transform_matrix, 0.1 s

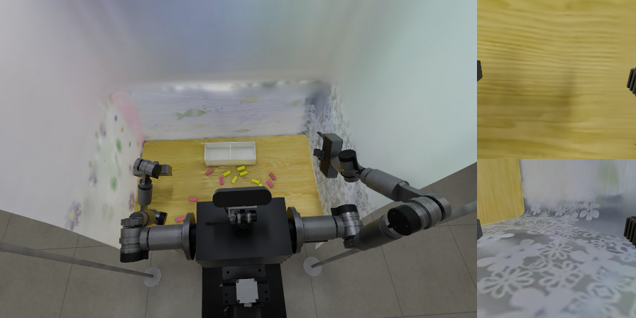R 381 -361 382, 79 3 -62, 62 -3 79, 92. L 391 397 126, 28 -2 -96, -1 -100 2, 92. Camera -182 24 1338, 47 -3 -88, -6 -100 0
right matrix: -0.008 0.617 0.787 0.381 0.999 -0.026 0.030 -0.361 0.039 0.787 -0.616 0.382; gripper: 0.092
left matrix: 0.960 -0.010 0.280 0.391 -0.004 -1.000 -0.020 0.397 0.280 0.018 -0.960 0.126; gripper: 0.092

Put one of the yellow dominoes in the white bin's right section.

right matrix: 0.000 0.617 0.787 0.386 0.999 -0.039 0.031 -0.357 0.050 0.786 -0.616 0.383
left matrix: 0.960 -0.010 0.280 0.391 -0.004 -1.000 -0.020 0.398 0.280 0.018 -0.960 0.126
